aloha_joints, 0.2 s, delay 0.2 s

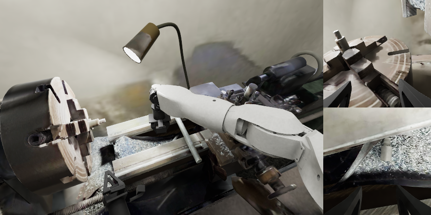R joints -70 -8 92 54 13 48 84, 628 65 16, -22 -9 -97, -11 99 -7, 44. L joints -39 3 -10 -122 -108 42 -2, 367 252 97, 87 48 8, -6 27 -96, 61. Torso joints -134. Base. Camera 158 62 682, 69 0 -73, 0 -100 0
[-0.689, 0.058, -0.183, -2.126, -1.884, 0.731, -0.034, 0.68, -1.213, -0.137, 1.606, 0.941, 0.219, 0.845, 1.473, 0.49, -0.134, 0.000, 0.000, 0.000]

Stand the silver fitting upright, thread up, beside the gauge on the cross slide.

[-0.689, 0.058, -0.183, -2.126, -1.884, 0.731, -0.034, 0.68, -1.186, -0.107, 1.639, 0.918, 0.237, 0.853, 1.434, 0.50, -0.134, 0.000, 0.000, 0.000]
